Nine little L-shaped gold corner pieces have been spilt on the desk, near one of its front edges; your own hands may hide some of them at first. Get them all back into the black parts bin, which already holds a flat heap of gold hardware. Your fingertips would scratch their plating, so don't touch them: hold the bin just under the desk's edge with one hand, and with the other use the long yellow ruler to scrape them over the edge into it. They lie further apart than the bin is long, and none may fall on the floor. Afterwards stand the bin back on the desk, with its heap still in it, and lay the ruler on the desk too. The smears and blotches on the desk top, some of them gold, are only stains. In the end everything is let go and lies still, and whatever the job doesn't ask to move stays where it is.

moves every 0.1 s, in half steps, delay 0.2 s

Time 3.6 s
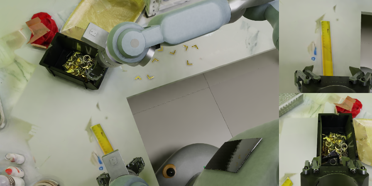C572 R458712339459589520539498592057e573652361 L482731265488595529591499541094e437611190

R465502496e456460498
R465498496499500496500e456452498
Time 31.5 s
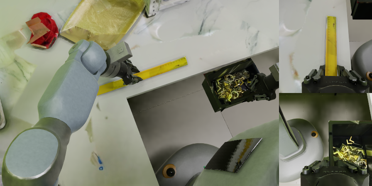C572 R586738319462592488466498594010e677609302 L500742344547587517533500406031e451631253

R501450526 L494502500
R487452543 L496504498
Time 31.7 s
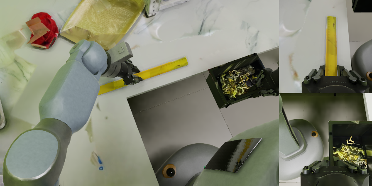C572 R588732321462592488466498594010e677605298 L500742344547587517533500406031e451632253

R487466537 L497504500
R485486547
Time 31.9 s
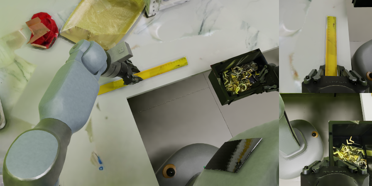C572 R588727323462592487466499594010e677603295 L500742344547587517533500406031e451632252

R479494558
R475496572e488510566
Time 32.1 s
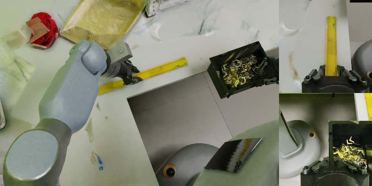C572 R587724327462592488466498594010e677604296 L500742344547587517533500406031e451632252

R477500571e482506568
R478506569
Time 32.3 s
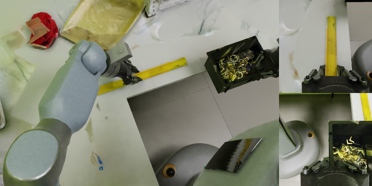C572 R584723333461591488466498594010e677606301 L500742344547587517533500406031e451632252

R480506568
R477506571
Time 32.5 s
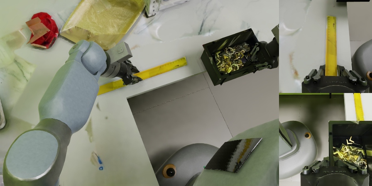C572 R582723340461591488465498594010e675607308 L500742344547587517533500406031e451632252

R477504568
R480504560
